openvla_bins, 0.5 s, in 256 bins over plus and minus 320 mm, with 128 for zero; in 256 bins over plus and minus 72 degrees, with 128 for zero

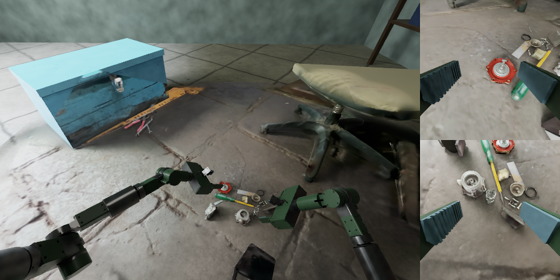R 230 282 799, -42 41 81, 56 -58 59, 86. L 24 184 937, 71 20 67, 47 58 -67, 86. Base. Camera 818, 0 -75 -66

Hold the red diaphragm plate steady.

115 123 134 121 92 86 255 128 128 128 128 128 128 255 128 128 128
